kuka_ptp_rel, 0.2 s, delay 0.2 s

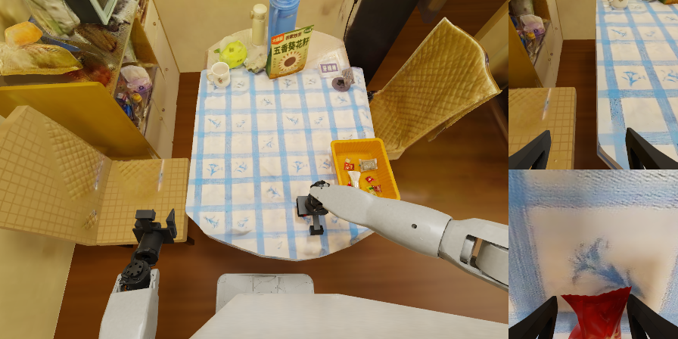R joints -30 -36 81 78 72 31 48, 401 -147 13, 0 0 -100, -4 100 0, 55. L joints -40 7 11 -108 10 7 8, 348 344 188, 89 0 -47, 0 -100 0, 61. Torso joints -89. Base. Head 0 66. Camera 161 59 959, 40 0 -92, 0 -100 0

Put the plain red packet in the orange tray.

R: GRIP(45.6)
